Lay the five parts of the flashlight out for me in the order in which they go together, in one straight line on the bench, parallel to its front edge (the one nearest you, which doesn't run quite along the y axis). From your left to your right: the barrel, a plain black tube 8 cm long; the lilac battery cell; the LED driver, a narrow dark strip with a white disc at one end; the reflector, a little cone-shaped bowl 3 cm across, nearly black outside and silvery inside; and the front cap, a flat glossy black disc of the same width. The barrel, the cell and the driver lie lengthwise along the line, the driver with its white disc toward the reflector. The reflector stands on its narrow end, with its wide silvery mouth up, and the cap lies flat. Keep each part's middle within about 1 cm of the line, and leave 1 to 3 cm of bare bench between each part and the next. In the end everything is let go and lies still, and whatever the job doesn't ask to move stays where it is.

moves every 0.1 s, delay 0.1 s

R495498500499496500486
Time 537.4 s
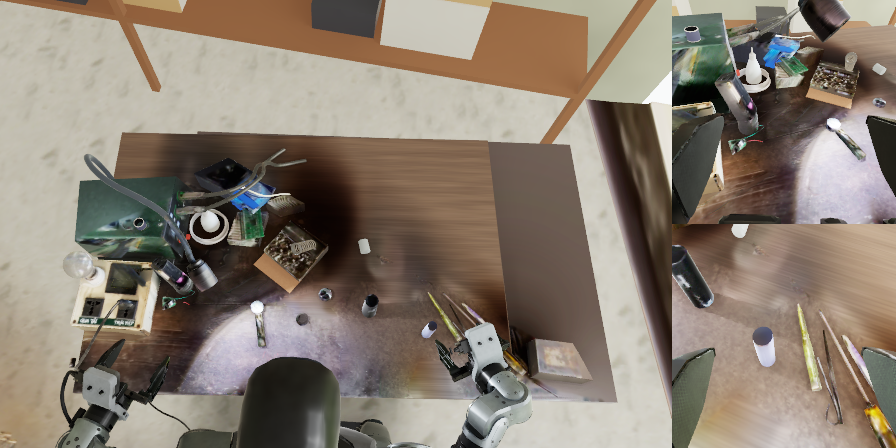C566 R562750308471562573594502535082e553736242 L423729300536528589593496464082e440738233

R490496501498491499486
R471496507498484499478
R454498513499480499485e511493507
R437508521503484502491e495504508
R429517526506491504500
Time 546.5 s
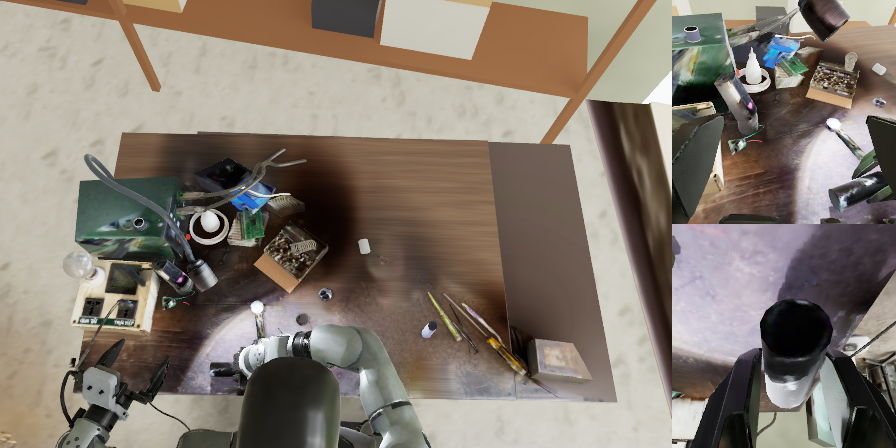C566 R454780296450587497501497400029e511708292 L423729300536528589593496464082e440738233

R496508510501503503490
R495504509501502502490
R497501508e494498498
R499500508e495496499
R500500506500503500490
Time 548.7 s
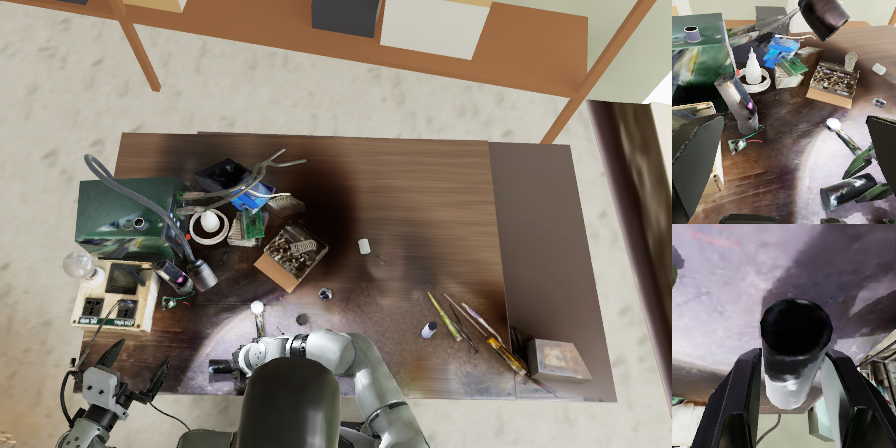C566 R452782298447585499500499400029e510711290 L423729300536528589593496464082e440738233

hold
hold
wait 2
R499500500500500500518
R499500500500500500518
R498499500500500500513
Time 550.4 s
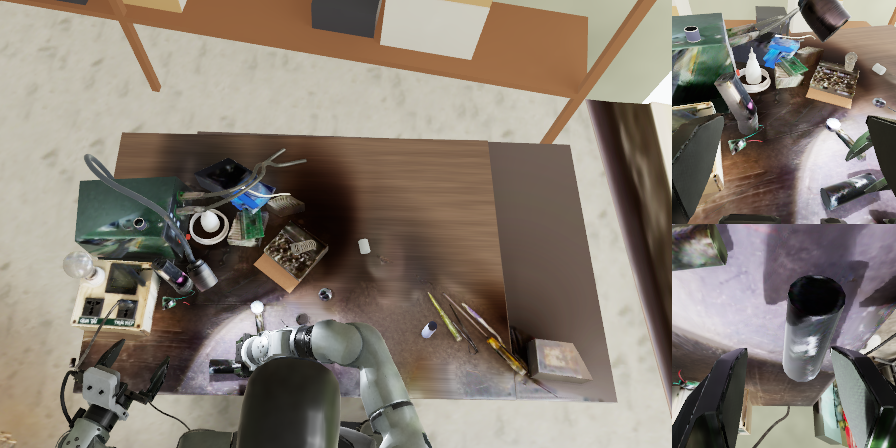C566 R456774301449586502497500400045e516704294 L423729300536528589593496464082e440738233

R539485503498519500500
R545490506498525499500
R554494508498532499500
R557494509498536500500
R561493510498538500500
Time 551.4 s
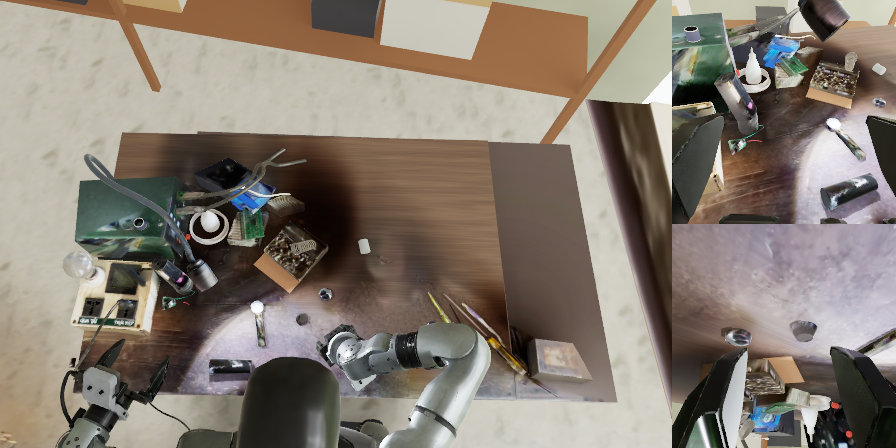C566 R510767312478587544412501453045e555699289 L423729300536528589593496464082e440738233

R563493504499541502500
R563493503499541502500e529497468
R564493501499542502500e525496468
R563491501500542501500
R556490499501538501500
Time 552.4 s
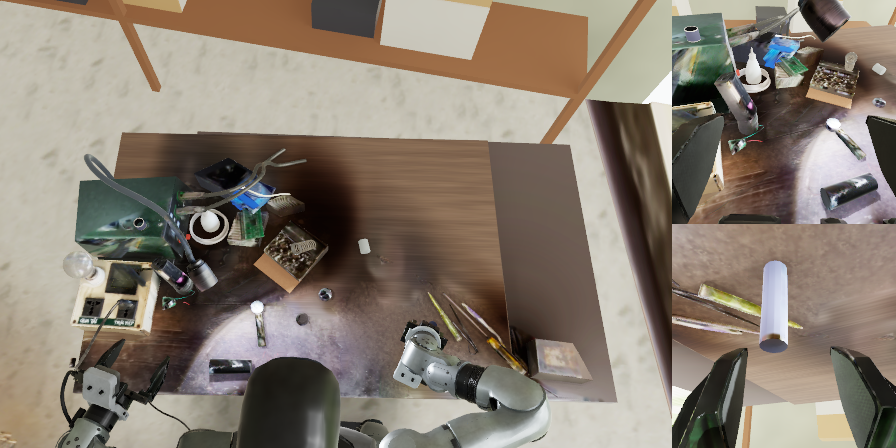C566 R554762312523587543413499549045e571694271 L423729300536528589593496464082e440738233

R503501498
R502501497
R502501497
R501501497
hold
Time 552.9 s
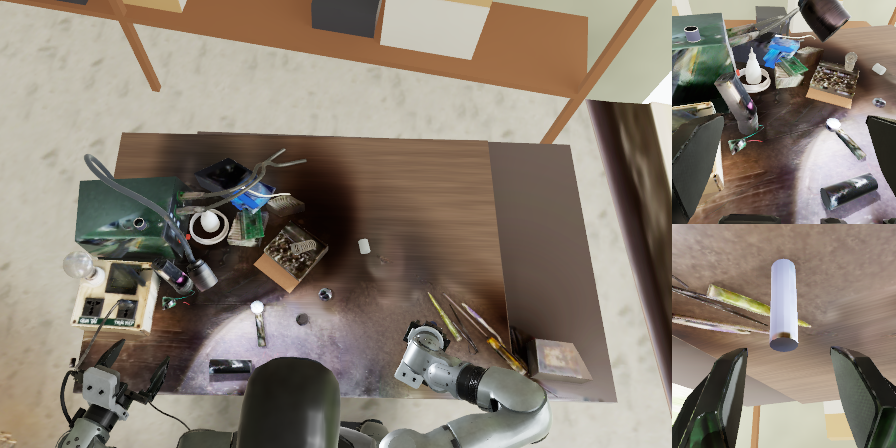C566 R555762311524587543413499550045e571693270 L423729300536528589593496464082e440738233

hold
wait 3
R502499501
R503499502
R504503504
R504507506
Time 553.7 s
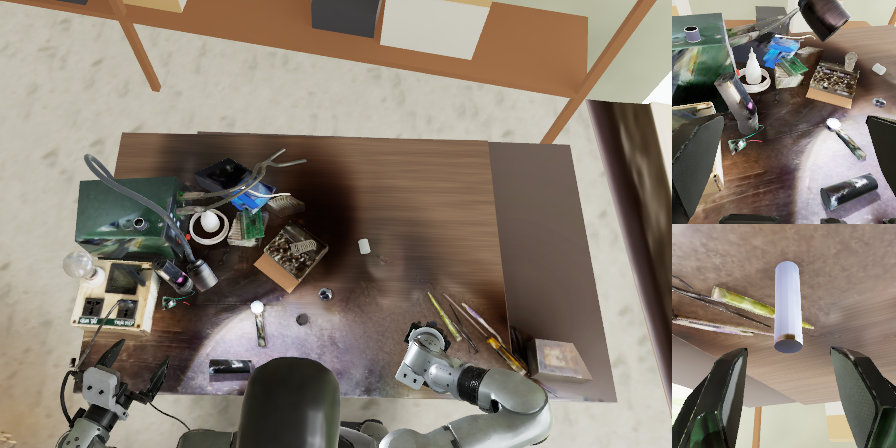C566 R555763311524587542413500550045e571694270 L423729300536528589593496464082e440738233

R505518509
R506529509
R507532508
R508527509
R507518507
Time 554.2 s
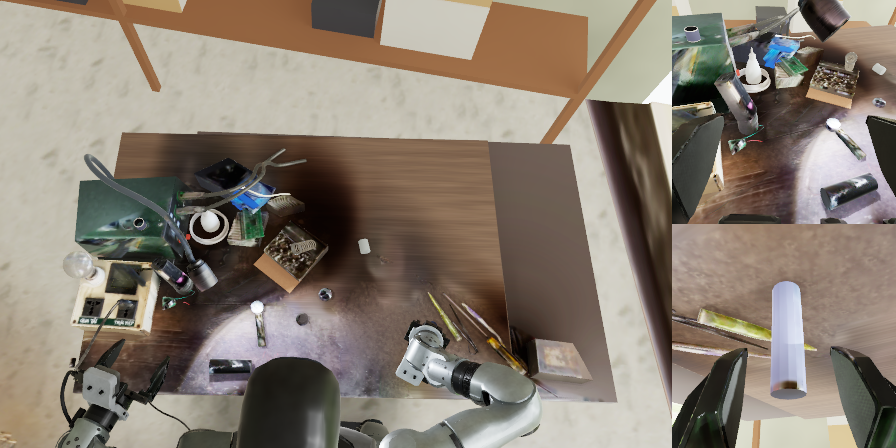C566 R557773314523588541414499550045e570699273 L423729300536528589593496464082e440738233

R505512505
R504505503
R501502502
R501501501500499499463
R500501501500499499463
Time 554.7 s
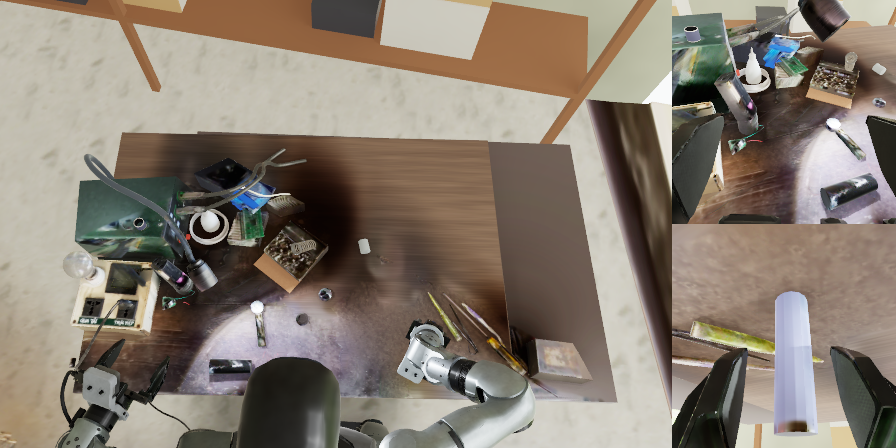C566 R558776315524588542414499551033e569702274 L423729300536528589593496464082e440738233

R500501501500499499476
R500501501500499500491
R500501501500499500491
R499501500500499500491
R499495500
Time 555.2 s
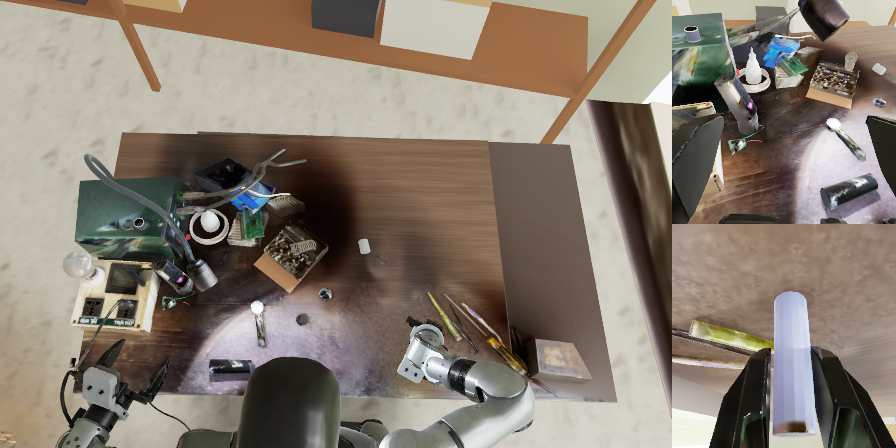C566 R558776315524587542414499550019e569701274 L423729300536528589593496464082e440738233

R499490500
R499479500
R499471500
R499474501
R497481500
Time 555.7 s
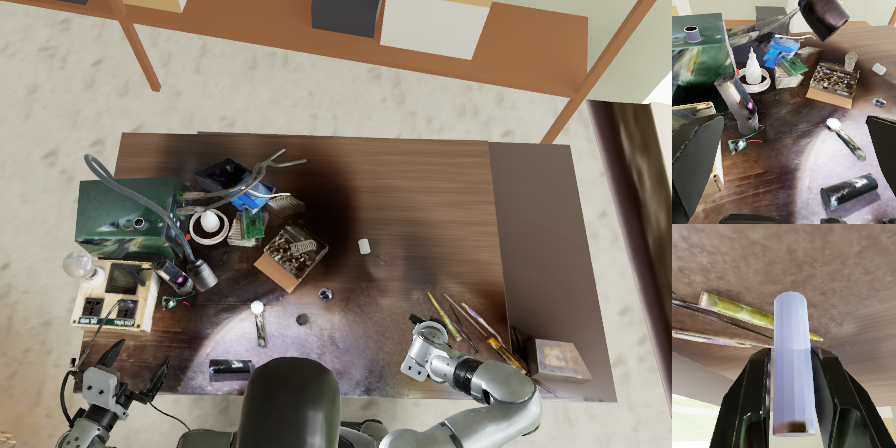C566 R559768316525587543413500550019e570697273 L423729300536528589593496464082e440738233

R497491500
R499494501
R499497501
R499497502
R499497502
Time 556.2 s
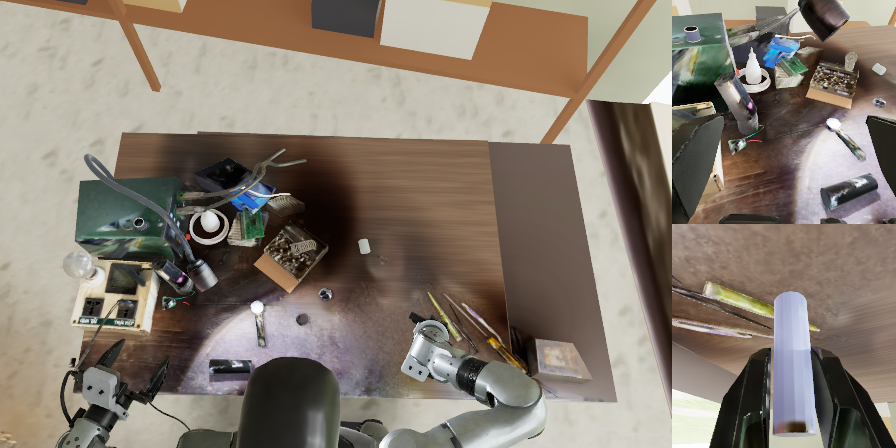C566 R558766315524587542413500549019e571695272 L423729300536528589593496464082e440738233

R499497502
R500497502
R500498502
hold
hold
hold
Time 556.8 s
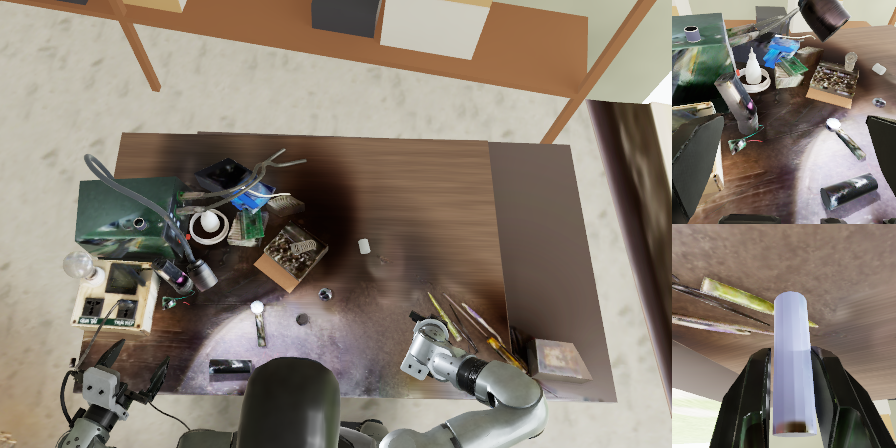C566 R558766316524587543413500550019e570695272 L423729300536528589593496464082e440738233

R495501498498502501490
R490502496496503503490
R476503491490508507490
R464504486485512510490
R449506481480516515490
R444506478477520518490
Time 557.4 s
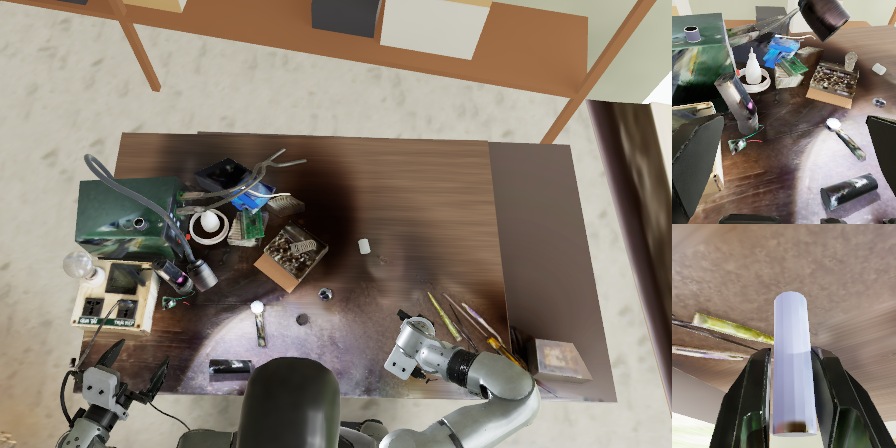C566 R546767311519595525420500560019e567698277 L423729300536528589593496464082e440738233

R439506478476523523490
R438505480476525525490
R435505481477526528490
R434505482478527530490e486533503
R433504485481527533490e489537496
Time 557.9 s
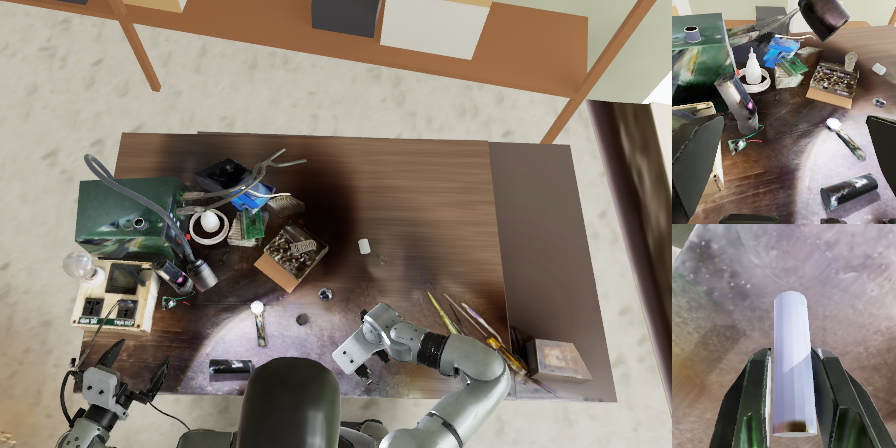C566 R518771301485598489446501584019e560708283 L423729300536528589593496464082e440738233

R431501489483527535490
R432499494487527537490
R432499494489528538490
R438499496493526537490
R441498498496524536490
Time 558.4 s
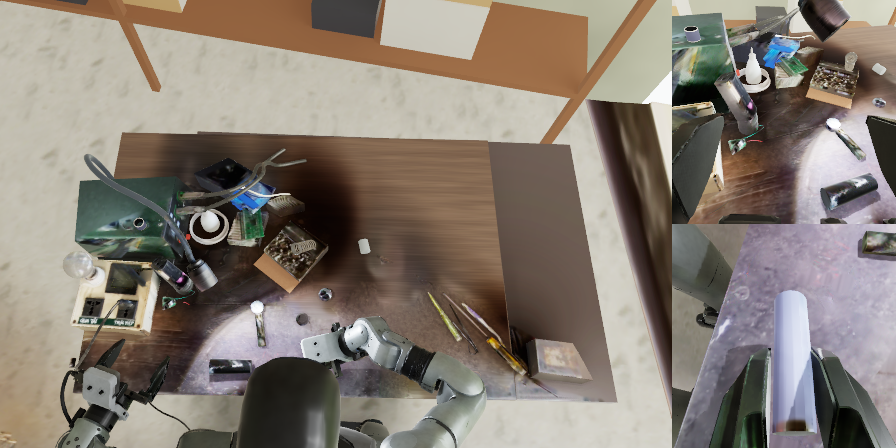C566 R489773295432572487484503599019e555724277 L423729300536528589593496464082e440738233

R456502501499517527490
R468507501501512520490
R483514501501506511490e484516487
R491519499501502506490
R496517498501500503490
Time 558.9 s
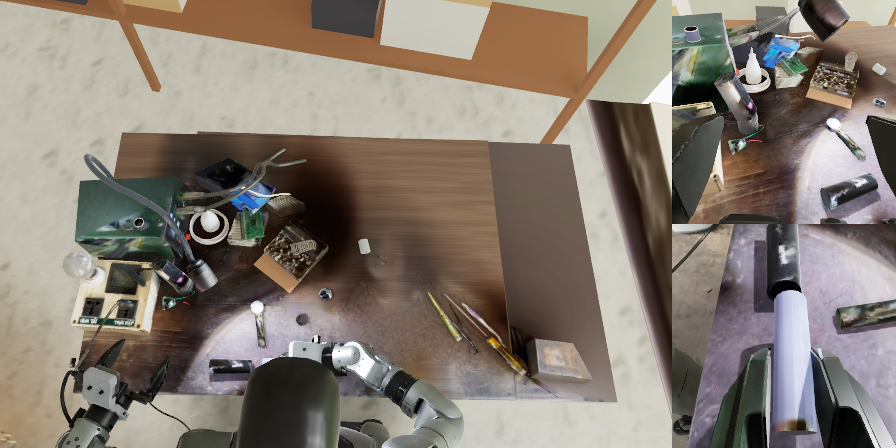C566 R476778296414552501503502600019e548734269 L423729300536528589593496464082e440738233

R498515496
R497509495
R495505494
R495502493
R495501493
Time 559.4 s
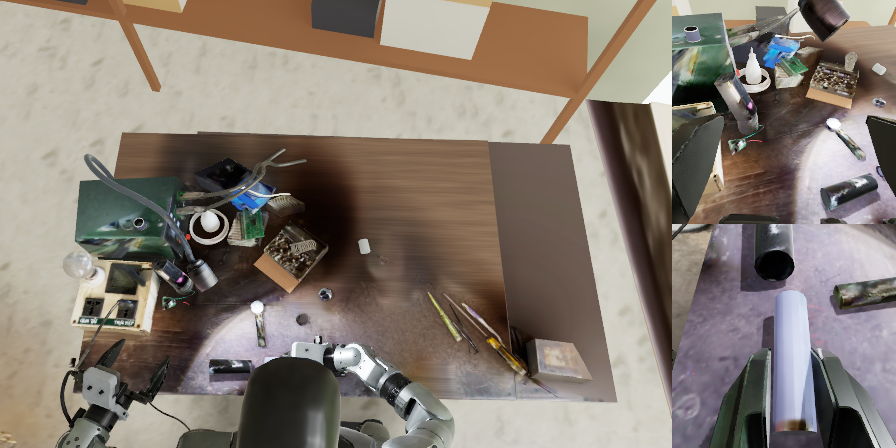C566 R477783297414551503504501600019e545736268 L423729300536528589593496464082e440738233

R495500493
R496500493
R496500493
R495500493
R496500494
R497500495
R499500497
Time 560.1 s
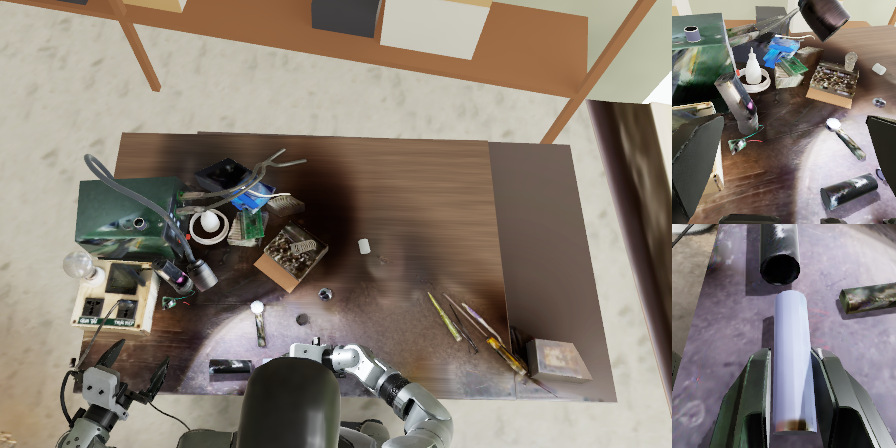C566 R476783296414550502503501600019e545736268 L423729300536528589593496464082e440738233

hold
hold
hold
R500500499500500500517
R500500500500500500517
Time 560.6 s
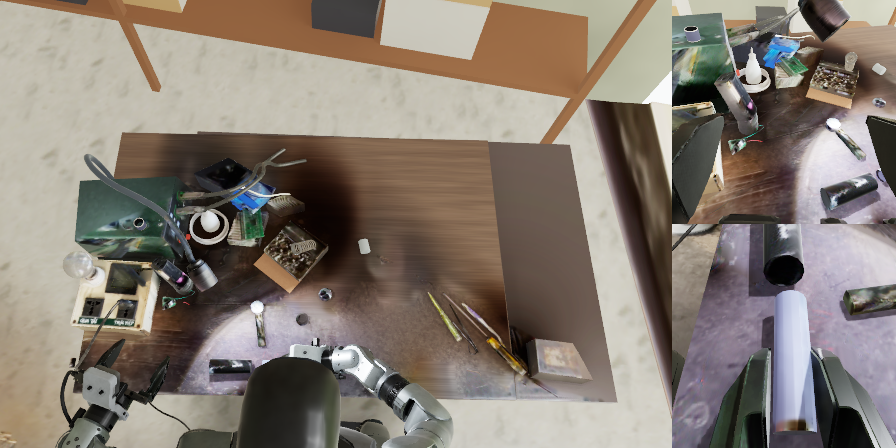C566 R476783295414550501502502600022e545736268 L423729300536528589593496464082e440738233

R500500501500500500513
R500499502
R500499502
R500499502
R500499502
R500494502
R501489502
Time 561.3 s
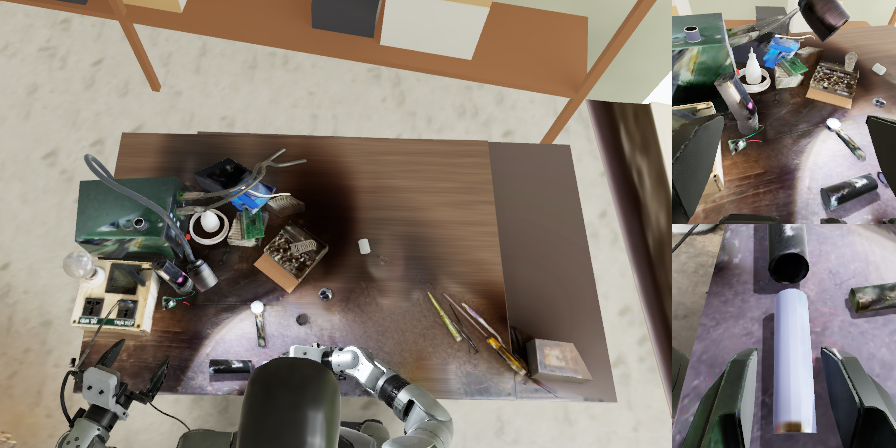C566 R476783295414551501502502600035e546735268 L423729300536528589593496464082e440738233

R505476501501499499500
R510468501
R512469503500494493500
R509475505500490488500
R509488510501483477508
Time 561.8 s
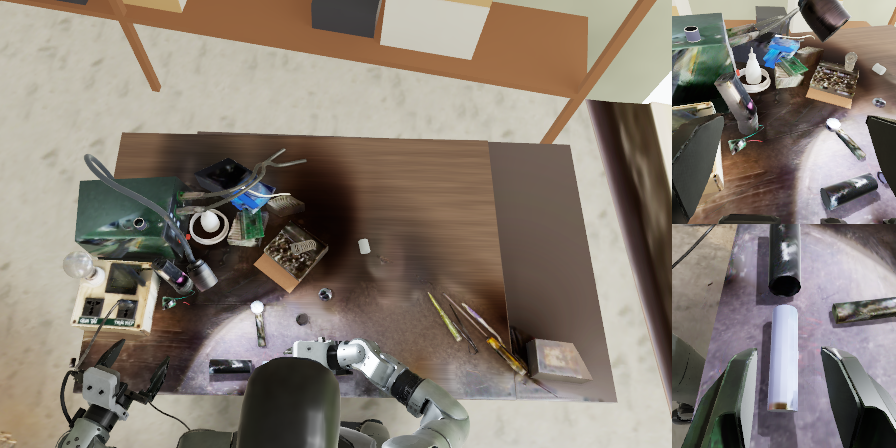C566 R480773297418558497495499600035e550730273 L423729300536528589593496464082e440738233

R510498511502478469508
R512505514507474462513
R515509517510474459510
R517510520515474458506
R518509524519474459500
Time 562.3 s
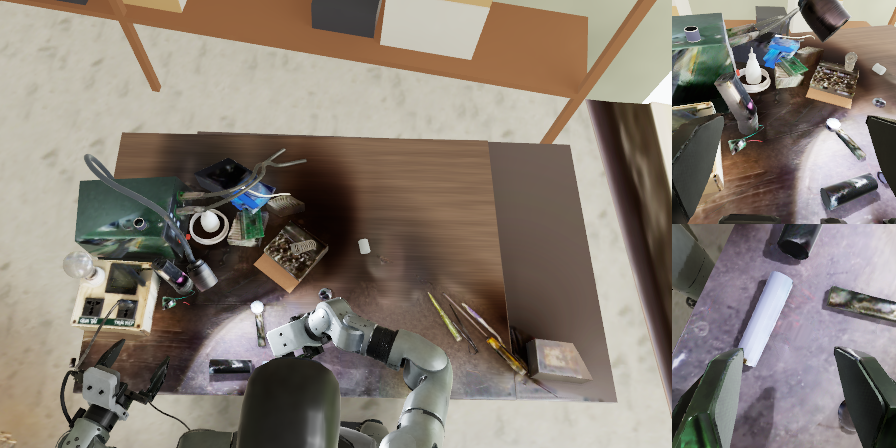C566 R483771303462591482454499589051e538718290 L423729300536528589593496464082e440738233

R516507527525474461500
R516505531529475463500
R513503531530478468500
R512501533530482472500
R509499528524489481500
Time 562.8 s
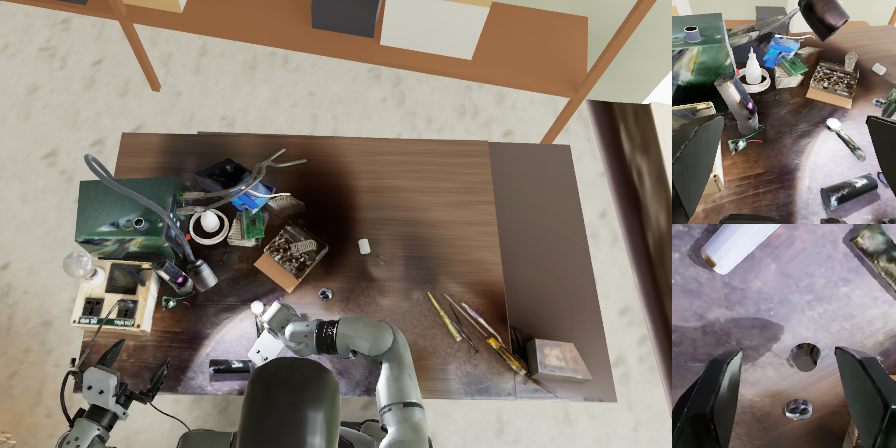C566 R486773312512598515421500562051e520709295 L423729300536528589593496464082e440738233

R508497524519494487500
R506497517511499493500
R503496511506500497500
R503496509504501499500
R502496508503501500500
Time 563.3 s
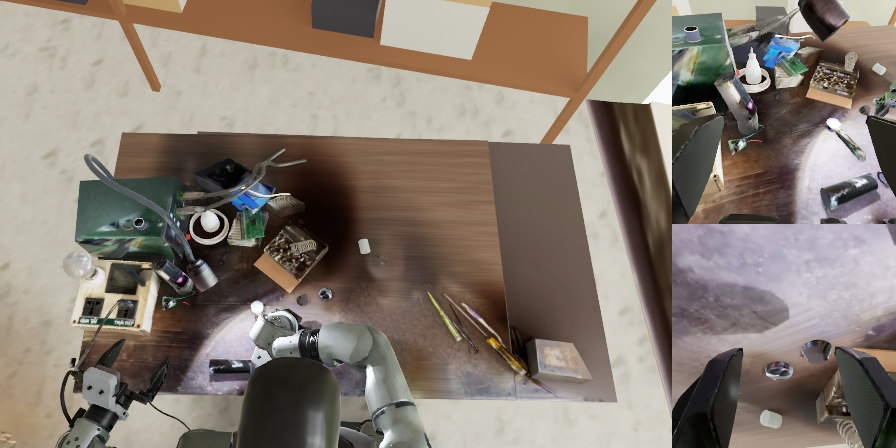C566 R488773317522593530418501557051e515709293 L423729300536528589593496464082e440738233

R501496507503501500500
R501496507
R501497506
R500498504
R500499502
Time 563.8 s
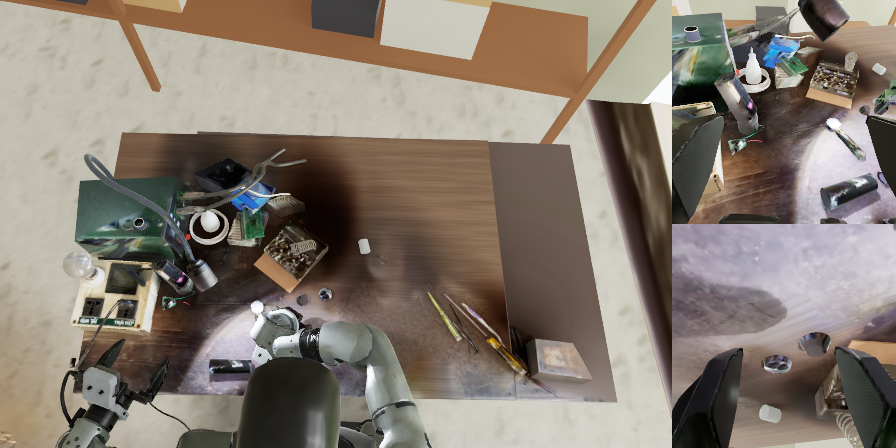C566 R488773318522592532418500557051e515709293 L423729300536528589593496464082e440738233

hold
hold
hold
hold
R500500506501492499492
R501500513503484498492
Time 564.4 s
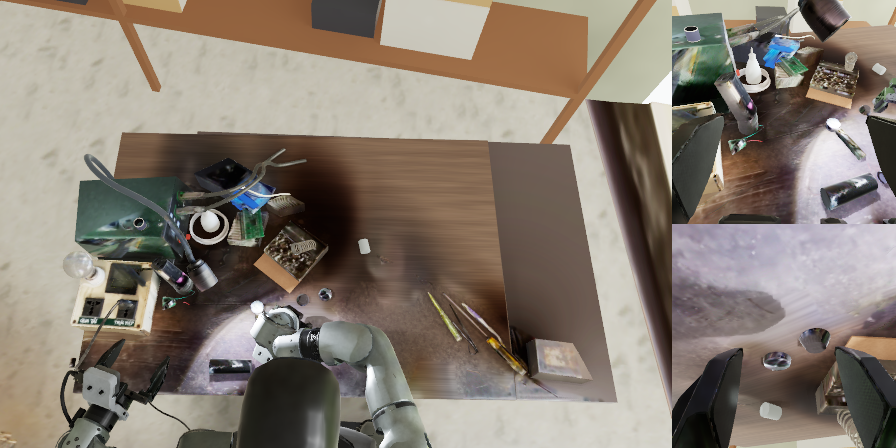C566 R488772319522592532418499557050e515709294 L423729300536528589593496464082e440738233

R503503523505472497494
R504507529507464496500
R504518525505470496500
R504526520503481497500
R505528514501492498500
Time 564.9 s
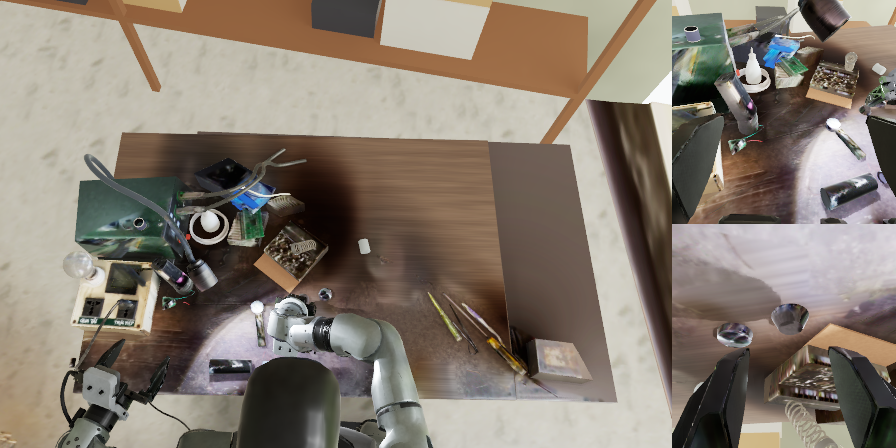C566 R489775329509589545403499522043e519707295 L423729300536528589593496464082e440738233

R506525510500497499500
R505518507
R506513505
R505507503
R504504501
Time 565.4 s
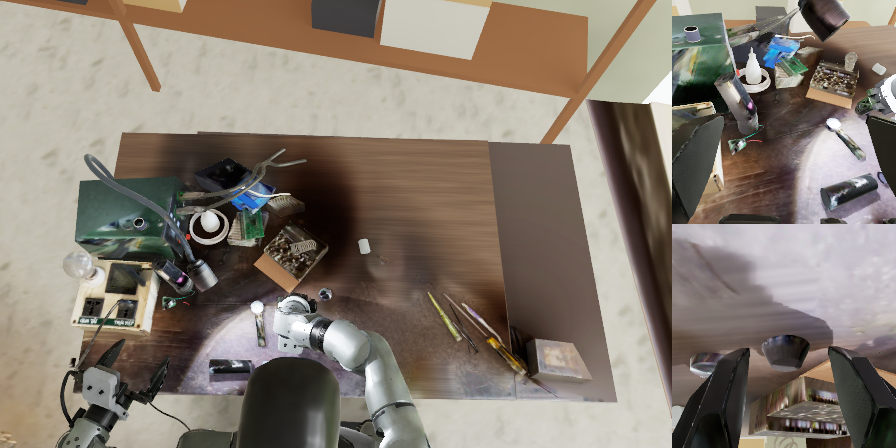C566 R489784333507589546402498518043e516713292 L423729300536528589593496464082e440738233

R503503500
R503503499
R503503499500500499473
R503503498500500498473
R502502499500500499484
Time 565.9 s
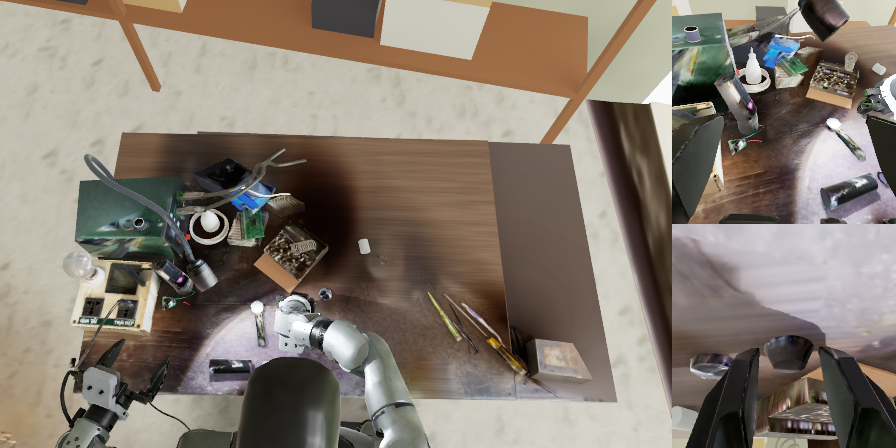C566 R489784333507588546402499518026e515714291 L423729300536528589593496464082e440738233

R502502499500500499490
R501502499499500500490
R502501499499500499490
R502496499
R501491498
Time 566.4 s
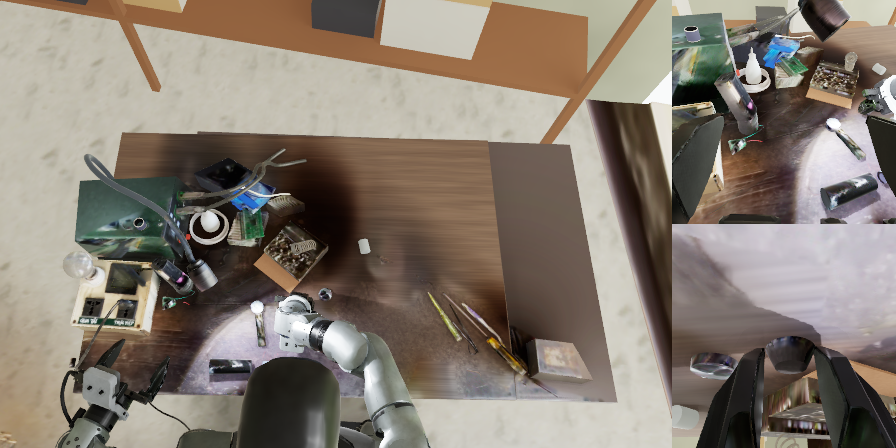C566 R490784333508588546402499517026e516713292 L423729300536528589593496464082e440738233

R500480498
R496469501
R496472501
R494480498
R495489499
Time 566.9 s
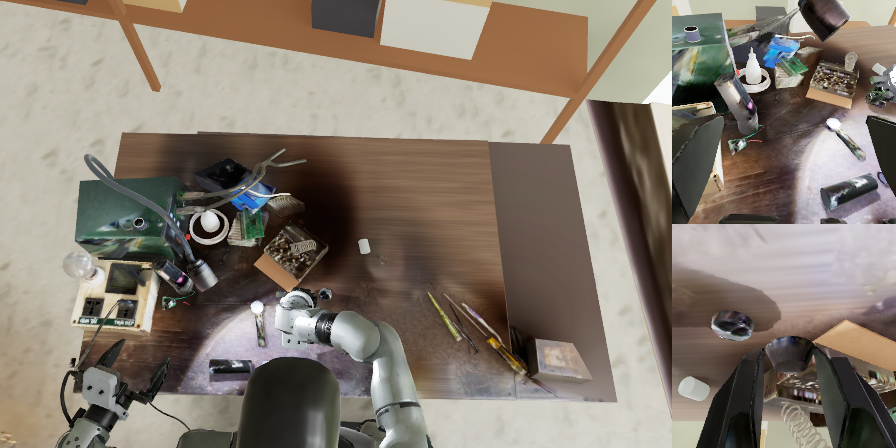C566 R491776333509588546401502517026e519708295 L423729300536528589593496464082e440738233

R495492501
R496495502
R496495502
R496495502
R496495502
R497496501
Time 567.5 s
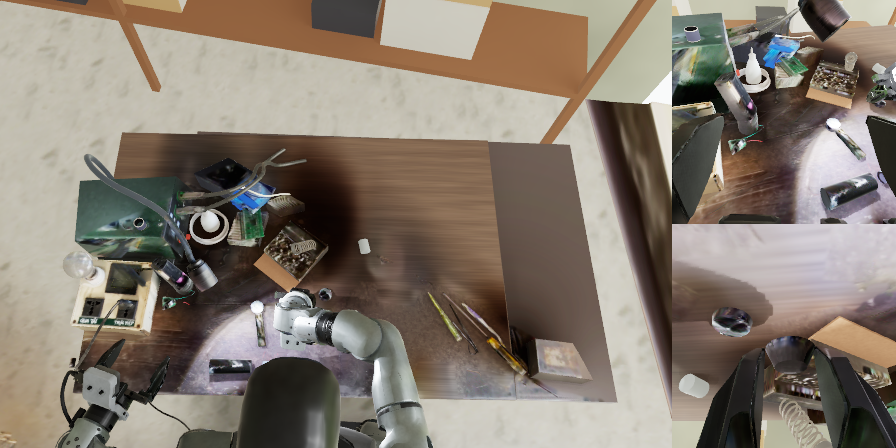C566 R490774333509588546401501517026e520706295 L423729300536528589593496464082e440738233

R498497501
hold
hold
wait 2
R504500497497504501490
R508500494494507502490
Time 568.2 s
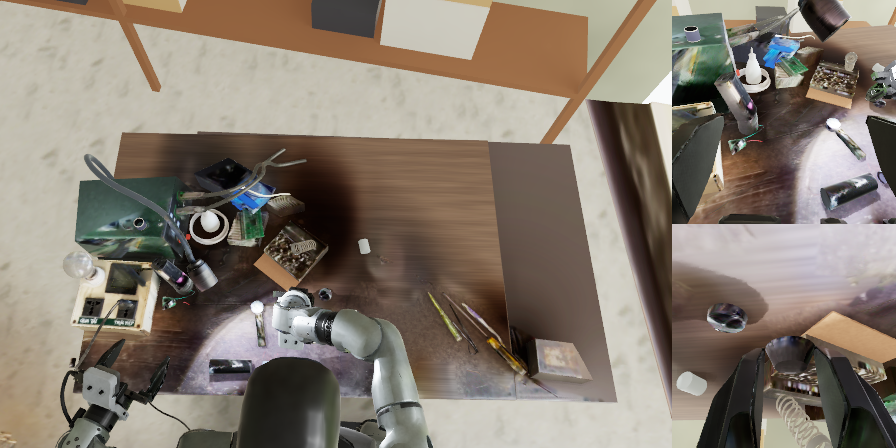C566 R490774333508589545402500518026e521706296 L423729300536528589593496464082e440738233

R516500485486516505490
R521500477478523507490
R525500470471531513490
R524501466468535518490
R520500467469537523490
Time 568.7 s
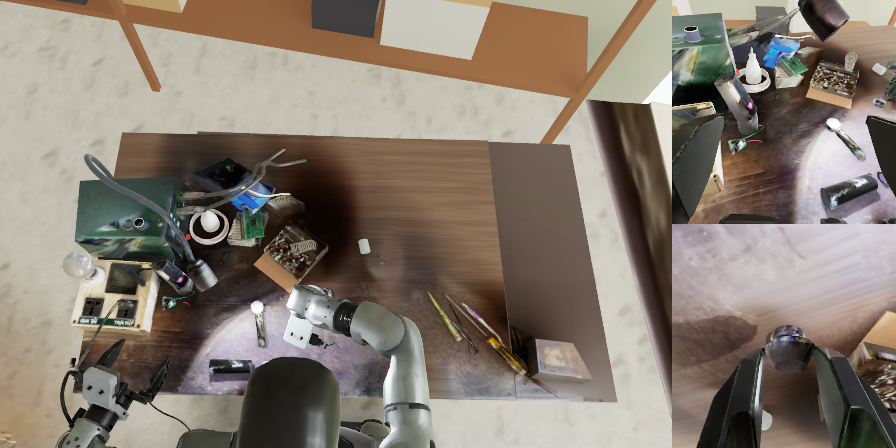C566 R502773325509599514416500555026e531705296 L423729300536528589593496464082e440738233

R515498470471538526490
R511496474475538530490
R508494478479539533490
R504493483485539536490
R501491487489539537490e544520462
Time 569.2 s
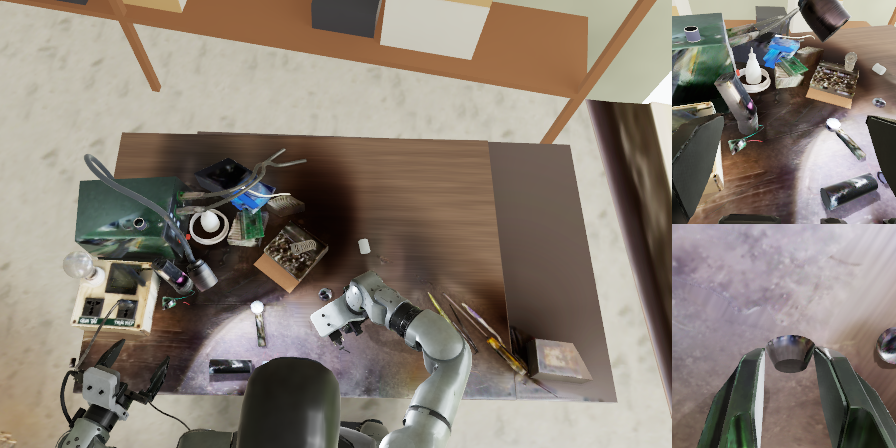C566 R511774313466593485464502593026e551710288 L423729300536528589593496464082e440738233

R498490491494538538490e539521456
R497486496499538538490
R498484501505537537490
R498484503508535535490
R496490505509528528490
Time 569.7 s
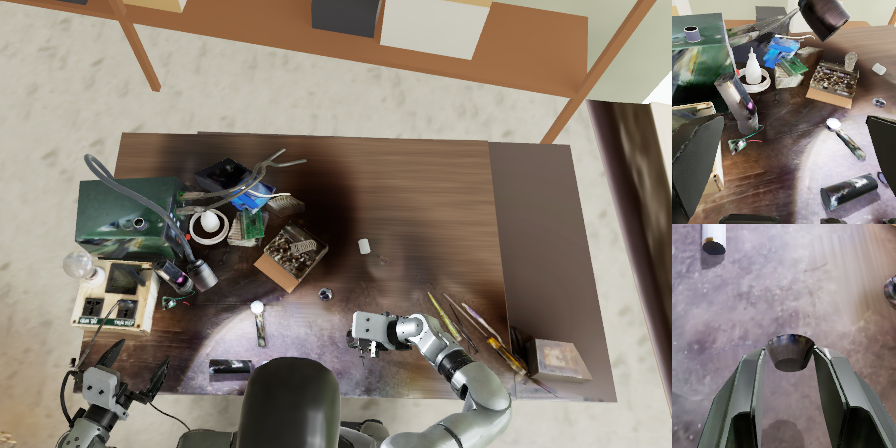C566 R513774308424563515522503598026e565718271 L423729300536528589593496464082e440738233

R497495506509522522490
R499507505506513512490
R500516502503507507490
R501518500502502502490
R502519496
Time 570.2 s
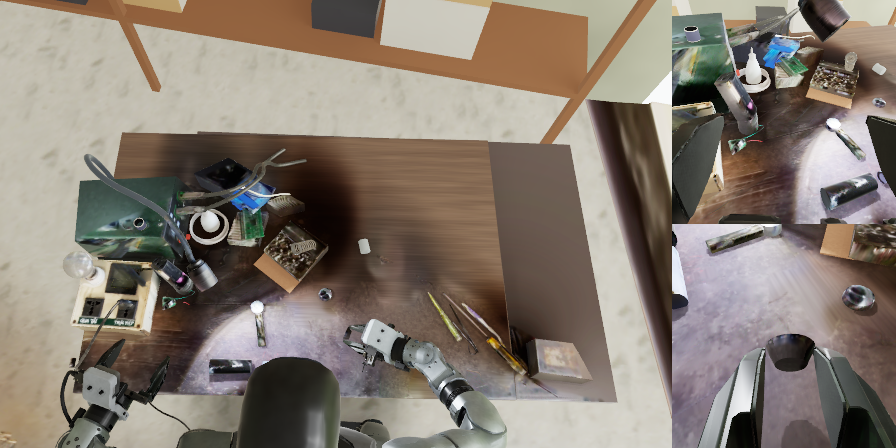C566 R511776311418545536541502591026e563725263 L423729300536528589593496464082e440738233

R502514494
R500510494
R500506494
R498503494
R498502494
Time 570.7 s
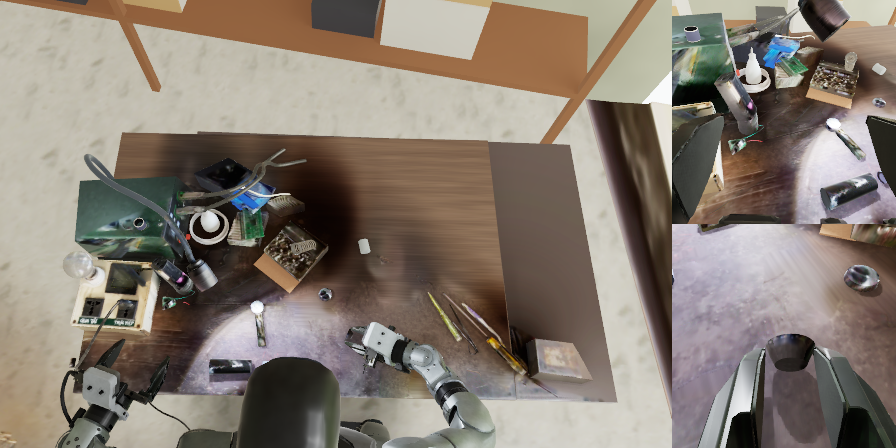C566 R512780311419546536541500591026e561728264 L423729300536528589593496464082e440738233

R497501494
R498501494
R498501495
R498501497
R499501498
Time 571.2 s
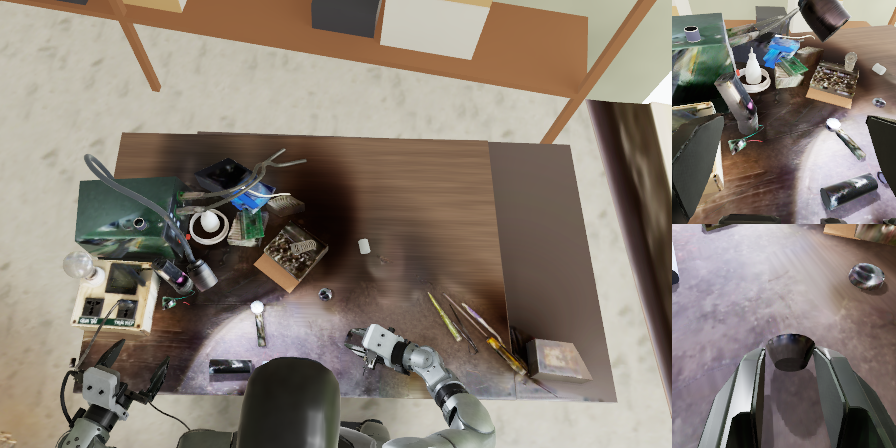C566 R512780310418546536540501591025e561728263 L423729300536528589593496464082e440738233

R499501498
hold
hold
hold
hold
R500500500500500500519
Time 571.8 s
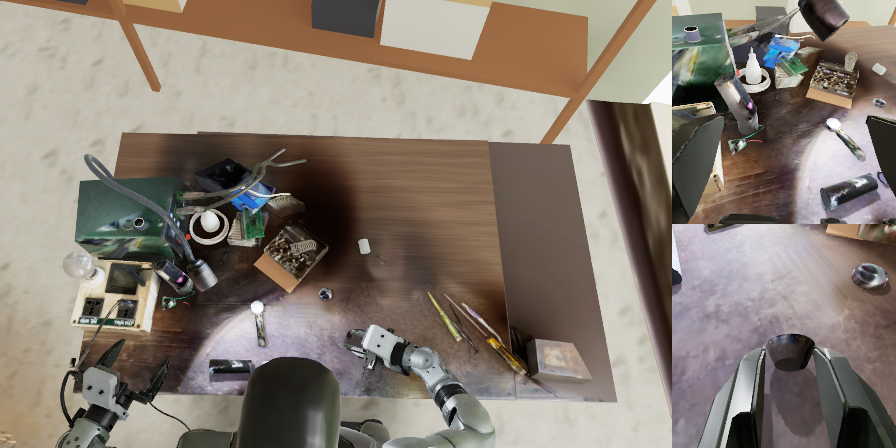C566 R511780310418545535540501592025e560728263 L423729300536528589593496464082e440738233

R500500500500500500519
R500500500500500500514
hold
hold
hold
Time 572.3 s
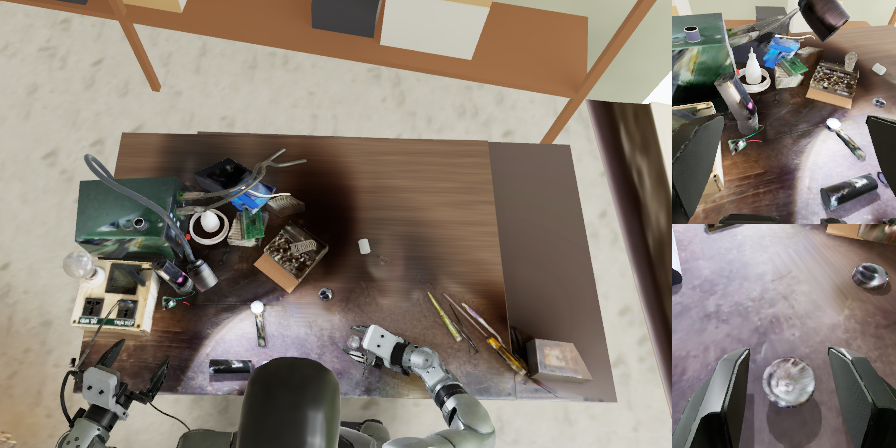C566 R511780310418545535540501592043e561728263 L423729300536528589593496464082e440738233

hold
R500495500
R501490500
R505480498
R508471498499502500500
R509471498498503498500
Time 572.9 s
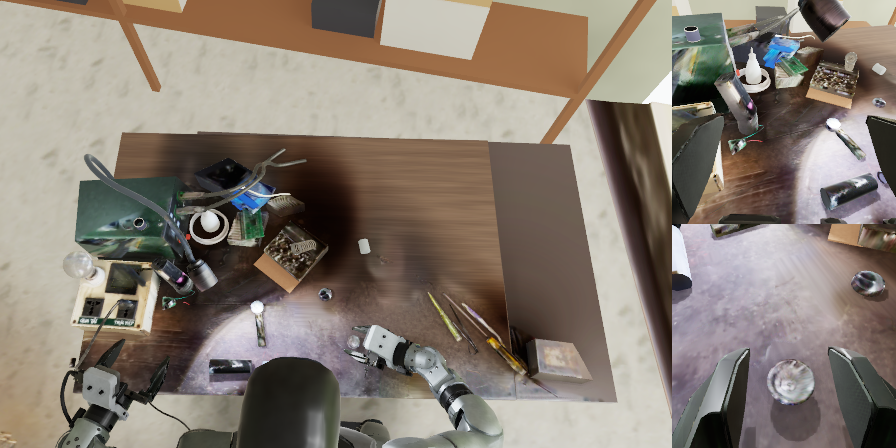C566 R513777309418547534539501592043e564725262 L423729300536528589593496464082e440738233

R505475500497504496500
R501486501495506491500
R498494503493507487500
R495499503491505483500
R496502502490504481500
